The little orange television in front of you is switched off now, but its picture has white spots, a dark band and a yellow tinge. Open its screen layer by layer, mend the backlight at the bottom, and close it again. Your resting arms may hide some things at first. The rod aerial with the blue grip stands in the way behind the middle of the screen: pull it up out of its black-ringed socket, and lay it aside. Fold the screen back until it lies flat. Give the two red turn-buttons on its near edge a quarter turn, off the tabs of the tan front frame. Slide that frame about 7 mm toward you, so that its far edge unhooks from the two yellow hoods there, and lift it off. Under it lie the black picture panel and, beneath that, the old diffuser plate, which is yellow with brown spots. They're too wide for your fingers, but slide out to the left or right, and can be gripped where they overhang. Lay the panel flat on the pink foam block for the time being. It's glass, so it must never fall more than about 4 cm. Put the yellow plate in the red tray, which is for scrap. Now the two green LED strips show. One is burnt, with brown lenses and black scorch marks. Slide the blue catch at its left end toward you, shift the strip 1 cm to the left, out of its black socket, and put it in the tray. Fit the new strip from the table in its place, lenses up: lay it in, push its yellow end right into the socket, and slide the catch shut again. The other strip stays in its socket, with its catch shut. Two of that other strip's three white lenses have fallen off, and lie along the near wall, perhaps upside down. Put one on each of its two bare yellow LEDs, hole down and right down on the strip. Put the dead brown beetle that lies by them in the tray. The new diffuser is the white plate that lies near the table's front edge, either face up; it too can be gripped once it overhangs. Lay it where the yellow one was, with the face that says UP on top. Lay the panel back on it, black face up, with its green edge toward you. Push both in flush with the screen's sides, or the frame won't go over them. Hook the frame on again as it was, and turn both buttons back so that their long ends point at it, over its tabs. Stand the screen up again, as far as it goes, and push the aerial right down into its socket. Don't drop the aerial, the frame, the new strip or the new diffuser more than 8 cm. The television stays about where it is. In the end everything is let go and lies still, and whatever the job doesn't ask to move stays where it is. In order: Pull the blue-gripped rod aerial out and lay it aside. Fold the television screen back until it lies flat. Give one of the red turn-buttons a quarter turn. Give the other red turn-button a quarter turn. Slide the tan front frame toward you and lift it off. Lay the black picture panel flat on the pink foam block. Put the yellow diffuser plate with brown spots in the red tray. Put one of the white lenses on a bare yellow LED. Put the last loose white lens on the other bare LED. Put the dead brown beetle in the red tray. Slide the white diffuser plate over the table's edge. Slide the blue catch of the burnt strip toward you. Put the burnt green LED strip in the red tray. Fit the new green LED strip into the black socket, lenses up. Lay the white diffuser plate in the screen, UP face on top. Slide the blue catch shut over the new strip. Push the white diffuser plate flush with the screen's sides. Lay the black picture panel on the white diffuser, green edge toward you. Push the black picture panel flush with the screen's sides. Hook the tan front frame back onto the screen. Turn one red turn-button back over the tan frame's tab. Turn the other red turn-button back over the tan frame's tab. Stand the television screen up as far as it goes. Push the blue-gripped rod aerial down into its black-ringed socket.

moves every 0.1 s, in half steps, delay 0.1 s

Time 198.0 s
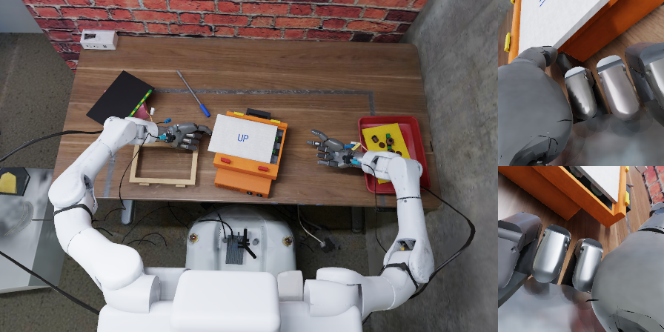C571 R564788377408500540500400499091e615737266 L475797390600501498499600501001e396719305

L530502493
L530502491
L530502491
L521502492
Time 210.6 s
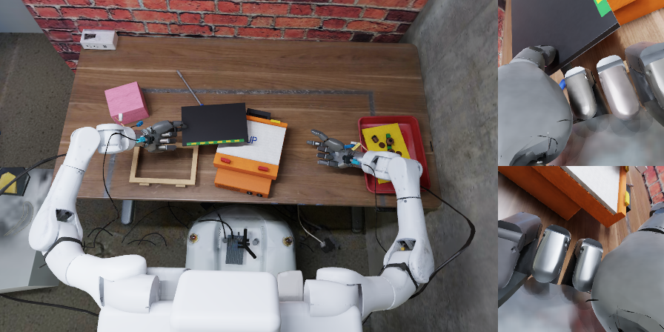C571 R564788377408500540500400499091e615737266 L456779386596510526491599493005e385727284

L549498497500516500498
L547494498502514501498
L550498495500516500498
L557496493501516498498e515482537
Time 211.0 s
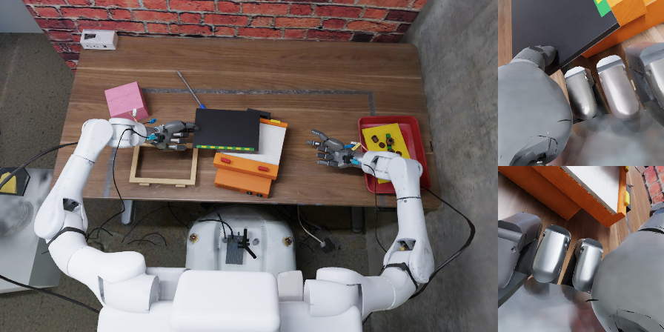C571 R564788377408500540500400499091e615737266 L466780384599511513490599494005e388725291

L545494498501514498498e508474532
L530498499499512502498
L523498501499508502498
L523500499
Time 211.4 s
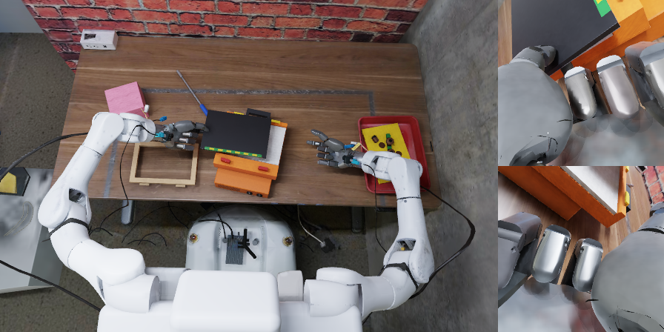C571 R564788377408500540500400499091e615737266 L475780383599510504490599494005e390722296

L517506499501504498498e501484511
L513510498500504500498e498478512
L508510501501504503498
L510508501502504501498
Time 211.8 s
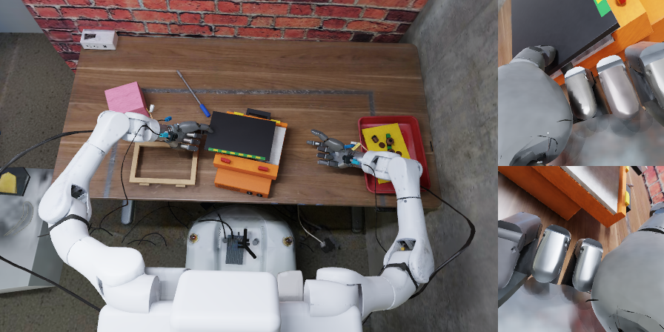C571 R564788377408500540500400499091e615737266 L477782383599510502490599495005e391721298

L510506501
L508502501
L504498501e500488506
Le498488506
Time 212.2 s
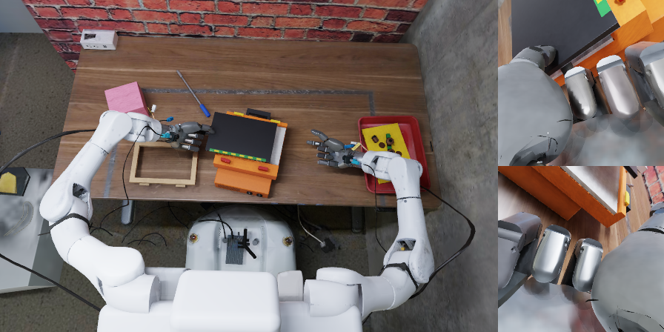C571 R564788377408500540500400499091e615737266 L478783383599510500490599495005e391721299

hold
L501498503
L504496501
hold
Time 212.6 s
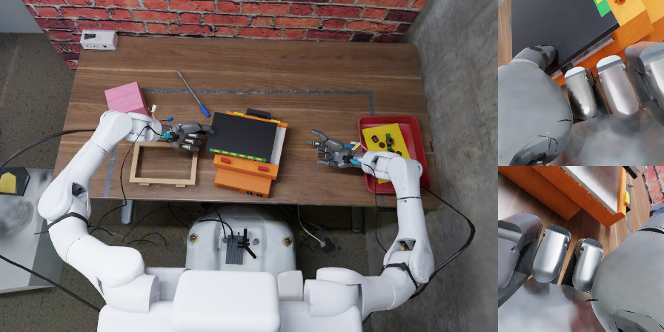C571 R564788377408500540500400499091e615737266 L478783383599510500490599495005e391720300

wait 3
L501506509
L503512518
L502518520
Re511484499 L505518516498500499498
Re513480500 L503518509e510490516
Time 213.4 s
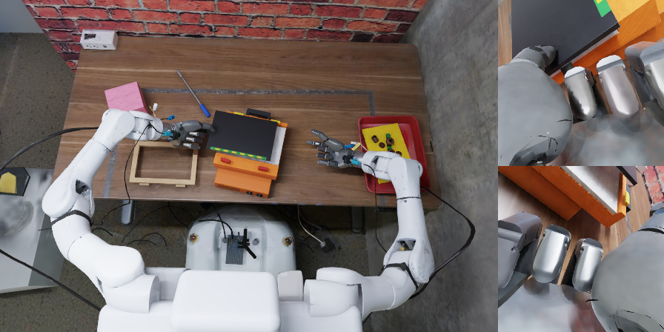C571 R564788377408500540500400499091e616737266 L479785386599510500490599496005e393720301

R503502499 L503516505e505488512
L497518501
L494518500
L498518499
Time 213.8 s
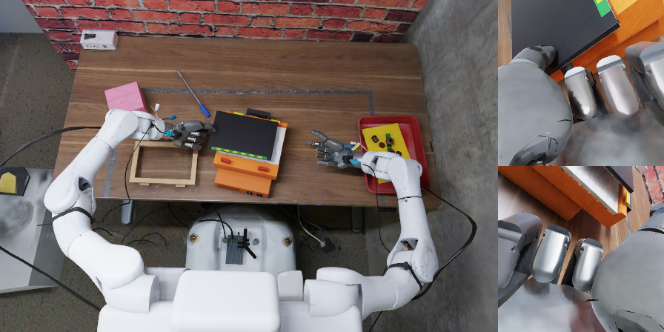C571 R564788377408500539500400500091e617735266 L479788387600510500490599495005e394719303

L498518499
Re508486501 L501518498
Re508484501 L501518498
L501518498
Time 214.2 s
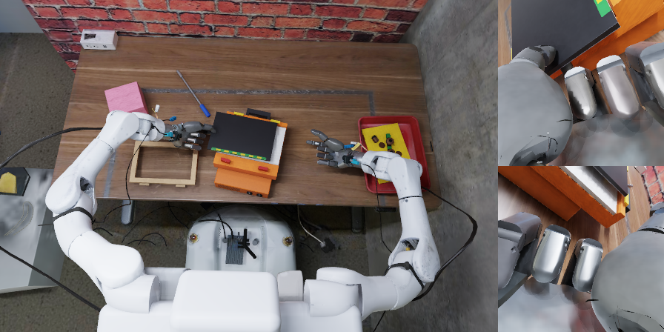C571 R564788377408500540500400499091e617734266 L479790387599510500490599495005e395720303

L501518498e503494505
L501514498497500501530e502492507
L496508499499500502530
R480508496500498500460 L496506501499500502519
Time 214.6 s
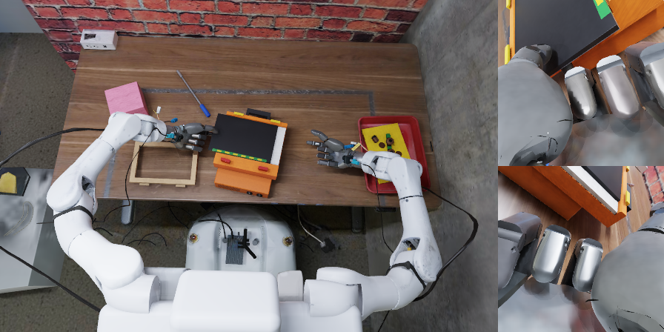C571 R564788377408500540500400500091e618733266 L479793387600510500490599495019e395719304

R460518493500498500460 L498506499
R446526491499496502460 L485506501
R443530488497496501460 L472504503
R445530488497496501468 L463504505
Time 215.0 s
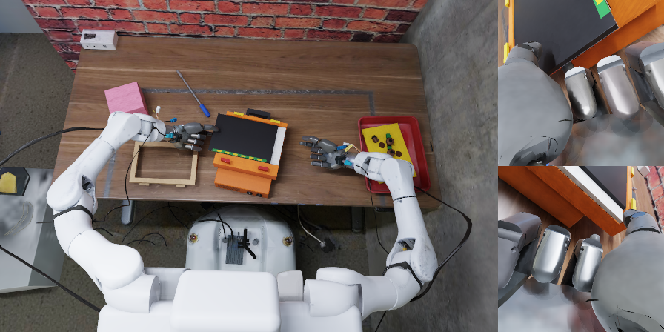C571 R557791376408500538500400499026e616736266 L478793387599510500490599495029e395719304

R444524490499496502493 L460504506
R446528491 L472506508501500496475
R446528491498496499505 L483510507502500492475
R458520493e489510507 L492512506503500490493
